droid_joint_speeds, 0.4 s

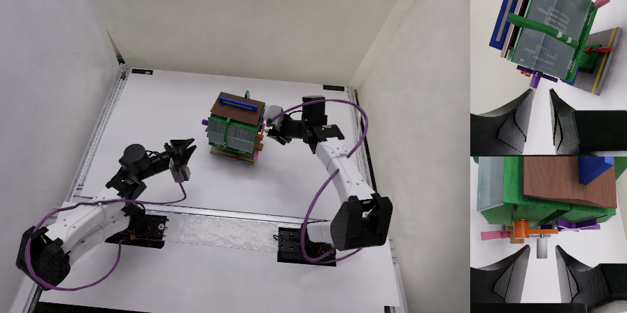R joints 12 78 65 -31 -41 -58, 333 -137 208, 37 76 -53, 91 -20 35, 36. L joints -27 40 16 20 31 60, 243 121 210, 55 -83 -6, -46 -25 -85, 24. Camera -161 -50 922, 47 3 -88, 10 -99 2

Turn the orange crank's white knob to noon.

[-0.26, -0.10, 0.17, -0.50, -0.16, -0.32, 0.59, 0.00, 0.00, 0.00, 0.00, 0.00, 0.00, 0.72]
